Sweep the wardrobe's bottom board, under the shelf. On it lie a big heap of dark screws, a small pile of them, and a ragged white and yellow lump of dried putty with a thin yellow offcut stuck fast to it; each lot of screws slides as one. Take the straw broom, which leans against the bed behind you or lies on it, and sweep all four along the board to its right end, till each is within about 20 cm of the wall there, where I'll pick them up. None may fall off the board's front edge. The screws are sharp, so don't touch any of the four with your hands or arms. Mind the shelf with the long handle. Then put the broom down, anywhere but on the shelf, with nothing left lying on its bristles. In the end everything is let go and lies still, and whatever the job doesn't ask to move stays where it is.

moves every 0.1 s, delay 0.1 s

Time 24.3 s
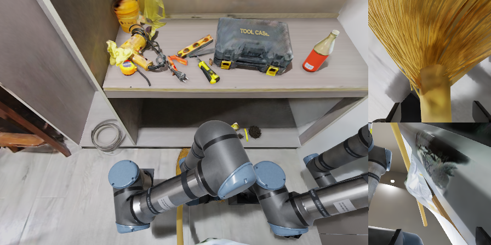C561 R604727252416471455535534413088 L504802300449585515554545429088

L494507502
L495507502
L495506502
L495505502
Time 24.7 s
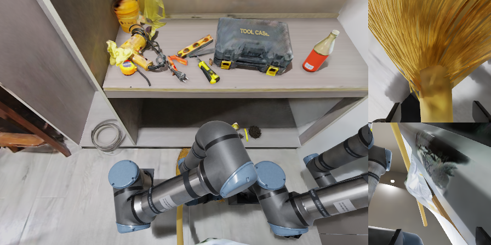C561 R604727252416471455535534413088 L502804300449585515554545429088

L496505502
L496504502
L496504501
L496503501
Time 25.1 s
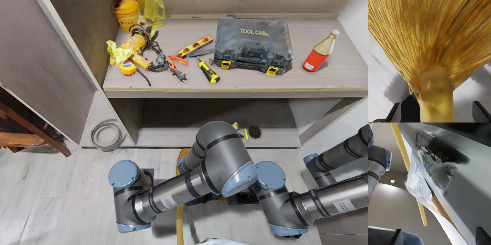C561 R604727252416471455535534413088 L502805300449585515554545429088

L496503501
L497503501
L497503501501501501500
L497503501
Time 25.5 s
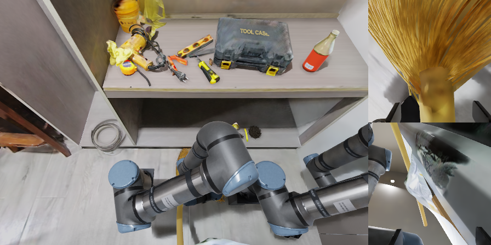C561 R604727252416471455535534413088 L501806300449585515554545429088

L497503502
L498503501
L498503502
L498503501
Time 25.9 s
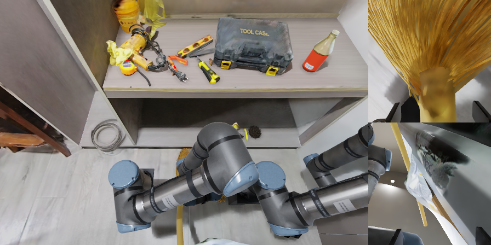C561 R604727252416471455535534413088 L500806301449584516553546429088

L498502501
L498502501
L498501501
hold
